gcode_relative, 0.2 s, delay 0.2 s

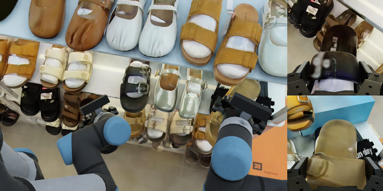R 424 -195 547, 70 -23 -68, -31 -95 0, 73. L 365 259 329, 31 46 -83, 70 -70 -12, 65. Camera 114 24 1300, 35 7 -93, 20 -98 0

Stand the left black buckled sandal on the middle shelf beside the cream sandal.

T1 G91 G1 X0.0 Y0.0 Z0.0 A0.0 B0.0 C0.0 S34.1
T2 G91 G1 X6.9 Y-3.3 Z36.1 A-2.0 B-2.1 C-7.2 S26.3
